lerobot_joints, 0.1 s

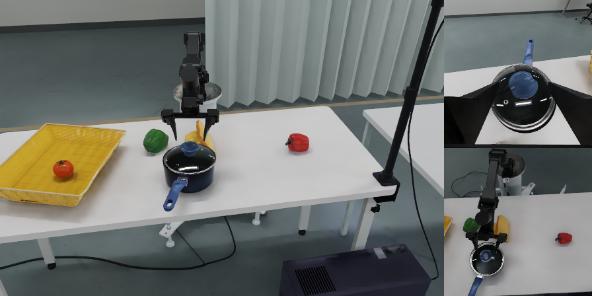R joints -9 127 108 -19 0 0, 612 -95 157, 78 -12 -61, -15 -99 0, 86. Camera 1706 -176 840, -82 14 -55, 16 99 1
{"j1.pos": -8.9, "j2.pos": 126.8, "j3.pos": 108.0, "j4.pos": -18.9, "j5.pos": -0.3, "j6.pos": -0.3, "grip.pos": 100}

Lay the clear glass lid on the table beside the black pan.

{"j1.pos": -8.9, "j2.pos": 129.8, "j3.pos": 109.9, "j4.pos": -17.6, "j5.pos": -0.2, "j6.pos": 0.2, "grip.pos": 100}
